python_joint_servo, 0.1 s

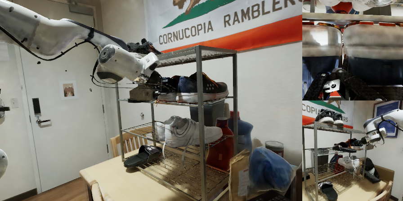R joints 31 -6 -36 -119 78 177 -86, 682 -145 477, 91 -1 -42, 0 100 -1, 77. Camera 84 -655 524, 68 73 -12, 73 -68 -7
arm.servo_j([0.541, -0.106, -0.635, -2.084, 1.365, 3.089, -1.504])
arm.gripper.move(0.077)

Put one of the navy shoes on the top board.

arm.servo_j([0.460, -0.191, -0.565, -2.148, 1.010, 3.083, -1.175])
arm.gripper.move(0.038)
